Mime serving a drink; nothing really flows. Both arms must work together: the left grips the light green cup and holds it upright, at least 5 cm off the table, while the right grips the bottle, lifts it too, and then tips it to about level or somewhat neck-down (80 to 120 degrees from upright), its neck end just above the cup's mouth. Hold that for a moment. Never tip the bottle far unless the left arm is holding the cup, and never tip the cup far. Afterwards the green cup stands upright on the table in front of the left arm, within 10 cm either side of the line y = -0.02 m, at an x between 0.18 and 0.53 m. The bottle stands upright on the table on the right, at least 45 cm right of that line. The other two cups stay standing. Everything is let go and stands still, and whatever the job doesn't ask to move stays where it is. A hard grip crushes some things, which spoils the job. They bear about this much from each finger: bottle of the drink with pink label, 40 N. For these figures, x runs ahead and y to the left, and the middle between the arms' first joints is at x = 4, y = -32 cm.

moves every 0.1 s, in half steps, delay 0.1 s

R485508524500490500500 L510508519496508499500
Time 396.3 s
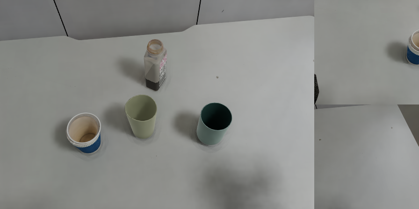C561 R584609289502552586600499499100 L428609269490554584600504509100

R470516549502482502500 L521514537492518497500
R467516554502480502500 L523516541492518497500
R458516561502480502500 L530516546495520495500
R451518564504478502500 L534516551495522495500
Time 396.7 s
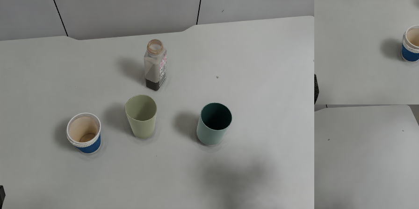C561 R580611295494552585600499507100 L430611273496557582600504502100

R447520570504476501500 L539518555493524495500
R443520569504474501500 L543518558493524495500
R439518567506476501500 L545520558493522495500
R439518563506478501500 L547520556493522495500
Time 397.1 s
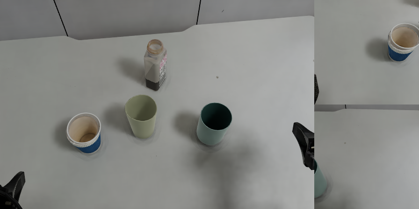C561 R571615305483552584598500520100 L435614281507562578599502489100

R437518563506478499500 L551520555494522497500
R434518560506478499500 L554520553494520497500
R434518558508478499500 L552520551494518497500
R432518558508478499500 L550522551494516499500
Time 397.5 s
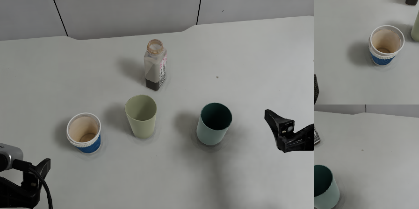C561 R561619315472551582595500532100 L444618290518566573597500476100

R430520556506476499500 L552522549496516499500
R429520553506476499500 L556518550496516499500
R428520555508474501500 L558516550498514498500
R428516557508472503500 L558512550498514498500
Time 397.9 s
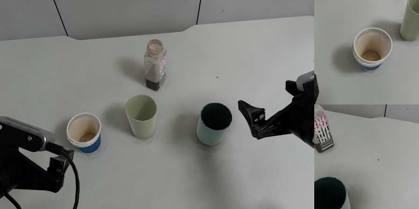C561 R551624324463550578590499543100 L452623296524570567594500466100

R426510557507470505500 L558512550500514498500
R426510559507468505500 L558512548500514500500
R428514559507466505500 L562514548500514500500
R430514560507468507500 L561514546500512500500
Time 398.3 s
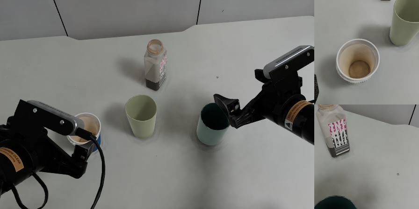C561 R540629333451550572582499557100 L460627303529572563591500459100

R432516558507466507500 L563516546500512498500
R432518558507466507500 L565516547500512498500
R439518553507468507500 L563514544500512498500
R439520553507466509500 L565516545500512500500
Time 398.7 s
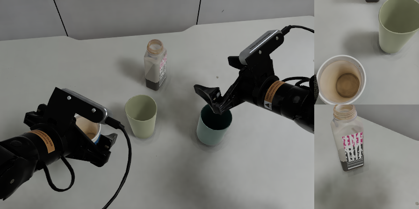C561 R529633342438546563571500570100 L469632310532575558588500453100

R443520549505468509500 L563518542500510500500
R448518544505470509500 L558516538500508500500
R464512530503478506500 L543510528502506498500
R471510524503482504500 L535506523502504498500
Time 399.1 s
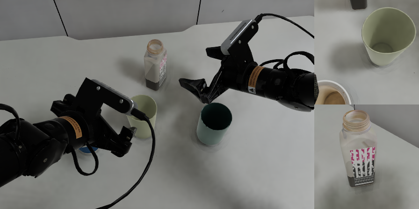C561 R520638350427543553559501581100 L478636315534576555585501447100

R475508523503484504500 L532504520502504498500
R477508523503486504500 L530504520
R480508518503488504500 L526502517502504498500
R482506516501490504500 L522502515
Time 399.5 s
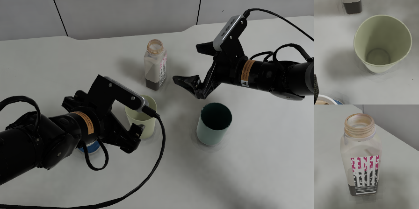C561 R516640354422541547552501585100 L482638318534577554584501445100

R484504514501490504500 L522500515
R486502514501490504500 L523500513
R486504512501490504500 L521500513502504496500
R489504511501492504500 L521500513
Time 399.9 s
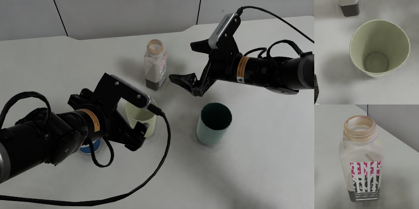C561 R514641356419540544548501588100 L484639319534577554583501445100

R493502507502494502500 L517498510
R496498503 L513496510
R498496504 L509496507
R498498502 L509496507
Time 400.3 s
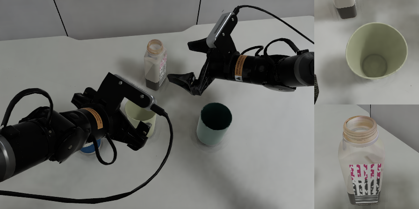C561 R513642357418539542546501589100 L485639320535577553582501443100

R498498502 L507496507
L507496507
L507496505
L504496502
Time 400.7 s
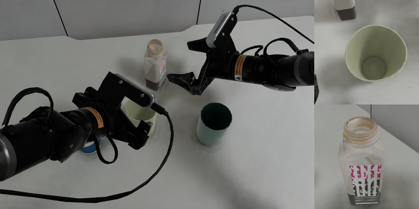C561 R512642357418539542545501589100 L486639320536576554582501443100

L502498500
hold
hold
R475512507501498504494 L511524511
R452524514505496509494 L519544523502500498500
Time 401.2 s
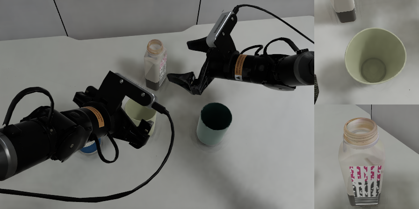C561 R512642357417538541545501589099 L486639321536576554582501443100

R454522514505498507500 L518542520
R452522512505498509500 L516538518504500497500
R458520513507498509500 L514534518
R460518515507496511500 L514534518504500497500
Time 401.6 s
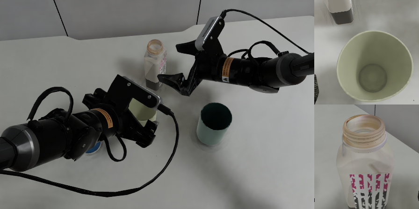C561 R505647359415534540543502590095 L489646324537575555582500443100

R464516512507496509500 L510530513
R473510509505498507500 L509520511
R479508507 L507516509
R481506506 L507514509
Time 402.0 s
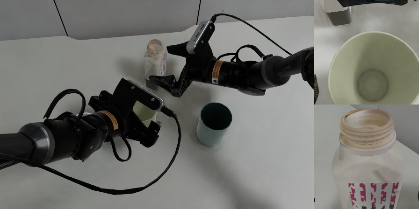C561 R501650361413530539542502591095 L491651326538574556582500443100

R483506506 L505514507
R483506506 L505514507
R483508506 L505514507
R483508506 L505514507
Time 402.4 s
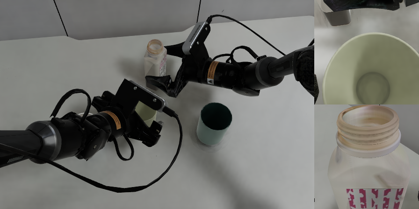C561 R498652362413529539541502591095 L491654327538574556582500443100

R487506504 L503508504
R492502503 L502504502
R496500501
hold
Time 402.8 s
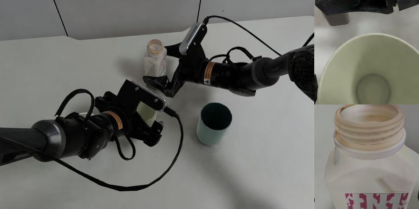C561 R497653363413529539541502591095 L492655328538574556582500443100

hold
hold
hold
hold
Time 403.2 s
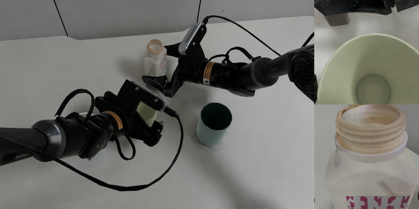C561 R496653363413528539542502591095 L492655328538574556582500443100

hold
hold
R500500500500500500495 L500500500502500498495
R500500500500500500495 L500500500502500498495
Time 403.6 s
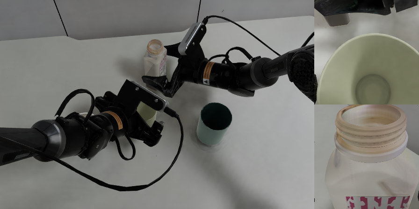C561 R496653363413529540542501591094 L492655328538573556582500443099

R500500500500500500490 L498500498500500500490
R500500500500500500490 L497504496498500502490
R500500500500500500490 L497504496498500502490
R500500500500500500490 L497504496498500502490
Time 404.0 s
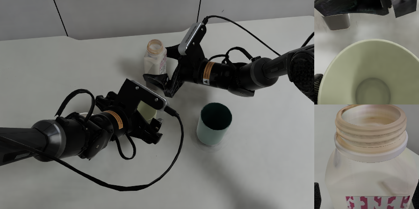C561 R496653363413529540542501591081 L493654329539572557582500443086

R500500500500500500490 L497504496498500502490
R500500500500500500490 L497504496498500502490
R500500500500500500490 L497504496498500502490
R500500500500500500490 L498502498500500500490
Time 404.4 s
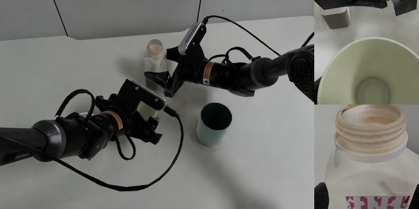C561 R496653363413529540542501591066 L492655328539573557582500443071

R500500500500500500490 L498500498500500500490
R500500500500500500490 L498500500500500500495
R500500498500500500490 L500500500500500500495
R500500498500500500495 L500500500500500500495
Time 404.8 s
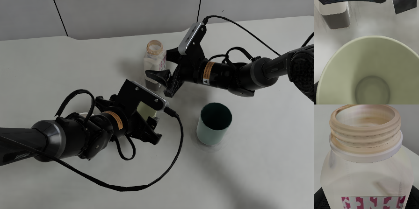C561 R496653363413529540542501591058 L492655328539573556582500443068

R500500500500500500495 L498500500500500500505
R501472496500500500495 L499474496
R499444494502500500505 L499448494
R498416466506500499500 L496424467502504498500
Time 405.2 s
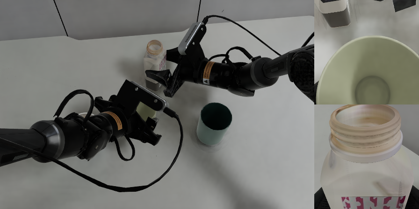C561 R497652363413530540542501591058 L492654327538574556582500443068

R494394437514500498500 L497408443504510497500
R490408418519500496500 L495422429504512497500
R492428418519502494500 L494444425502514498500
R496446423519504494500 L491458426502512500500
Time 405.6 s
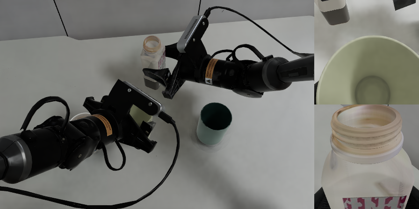C561 R495638353414529542542493591057 L490642318541573555580500440068

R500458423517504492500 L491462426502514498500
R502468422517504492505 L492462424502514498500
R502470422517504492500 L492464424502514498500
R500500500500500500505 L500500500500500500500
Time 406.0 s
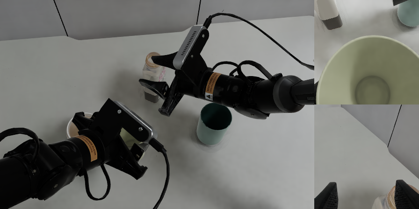C561 R494630340416528546542482589050 L488636305545573552575501434068

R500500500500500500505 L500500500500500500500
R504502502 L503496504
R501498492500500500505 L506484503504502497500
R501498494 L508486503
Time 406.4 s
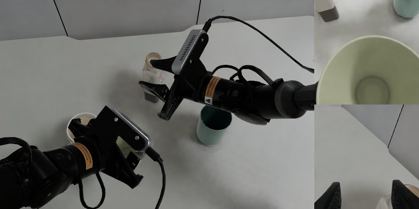C561 R494630339416528546542480589044 L486637303544574550575501434068

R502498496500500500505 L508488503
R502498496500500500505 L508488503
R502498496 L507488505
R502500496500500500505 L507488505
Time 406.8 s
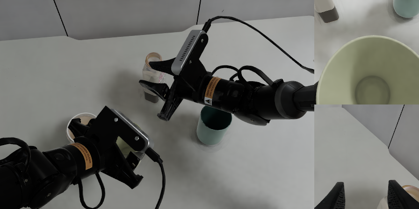C561 R494629339416528546542480589037 L486637303544574550574501433068

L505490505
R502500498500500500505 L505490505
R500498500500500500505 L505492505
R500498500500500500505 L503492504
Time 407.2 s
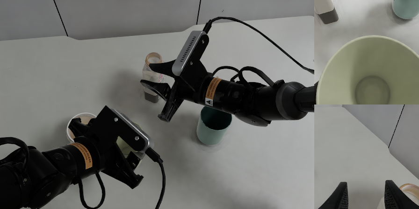C561 R494630338416528546542480589031 L487637303545574551574501433068

R500500500500500500505 L502496502
R500500500500500500505
R500500500500500500505
R500500500500500500505
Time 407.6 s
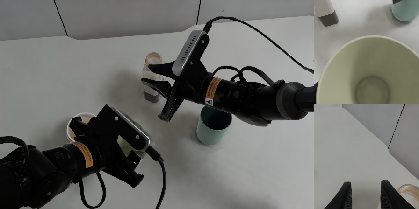C561 R494629338416528546542480588024 L487636303545573551574501433068

R500500500500500500505
R500500500500500500505
R500500500500500500505
R500500500500500500505
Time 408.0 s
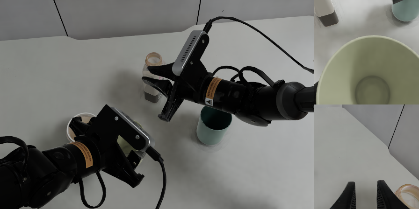C561 R494629338416528546542480588017 L487636303545573551574501433068

R500500500500500500505
R500500500500500500505
R500500500500500500505
R500500500500500500505
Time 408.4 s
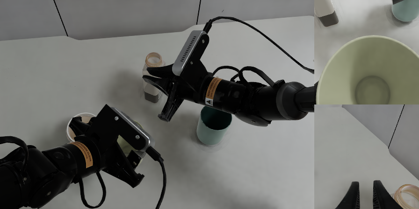C561 R494629338416528546542480588010 L487636303545573551574501433068

R500500500500500500505
R500500500500500500505
R500500500500500500505
R500500500500500500505
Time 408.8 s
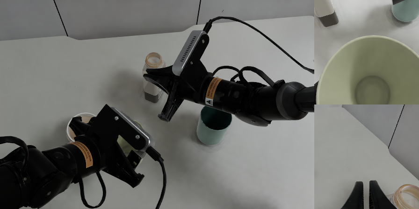C561 R494629338416528546542480588003 L487636303545573551574501433068

R500500500500500500505
R500500500500500500505
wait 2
R523496509494500499540
R546492518488502500540
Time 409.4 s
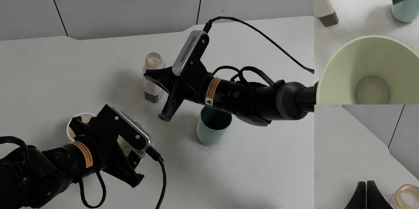C561 R494629338416528546542480589006 L487636303545573551574501433068

R559508524480500499540
R557524524478500499540
R548532518478498497540
R532524514484498500537
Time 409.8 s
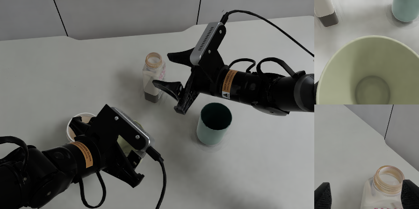C561 R503630342417532545543489589071 L487636303545573551574501433068

R523522513488496500521
R517518512490496503507
R513516512492496503500
R511514509492498503500
